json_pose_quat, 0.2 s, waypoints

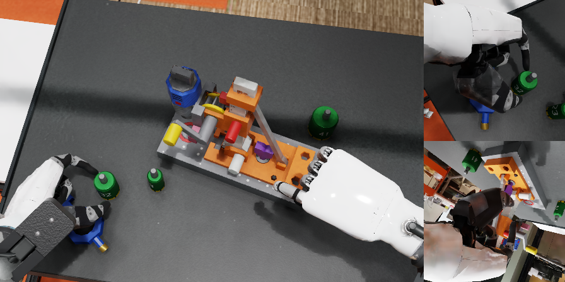R 313 -99 130, 32 56 -76, 14 77 62, 30, tips 11 82 183, 0 127 183, -11 82 116, -28 85 117, -46 87 119. L 311 162 49, 37 -61 -70, -84 -54 3, 46, tips 6 -72 186, -4 -135 182, -16 -84 118, -33 -83 117, -51 -87 118. Camera 93 -33 765, 40 6 -91, 14 -99 0
{"right": {"position": [0.313, -0.099, 0.130], "rotation": [0.133, 0.119, 0.932, 0.317], "gripper": 0.030, "thumb": [0.011, 0.082, 0.183], "index": [0.000, 0.127, 0.183], "middle": [-0.011, 0.082, 0.116], "ring": [-0.028, 0.085, 0.117], "little": [-0.046, 0.087, 0.119]}, "left": {"position": [0.311, 0.162, 0.049], "rotation": [0.198, 0.812, -0.436, 0.333], "gripper": 0.046, "thumb": [0.006, -0.072, 0.186], "index": [-0.004, -0.135, 0.182], "middle": [-0.016, -0.084, 0.118], "ring": [-0.033, -0.083, 0.117], "little": [-0.051, -0.087, 0.118]}}

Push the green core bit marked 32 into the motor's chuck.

{"right": {"gripper": 0.035, "thumb": [0.011, 0.083, 0.183], "index": [0.000, 0.126, 0.183]}, "left": {"position": [0.316, 0.171, 0.053], "rotation": [0.182, 0.813, -0.439, 0.337], "gripper": 0.053}}
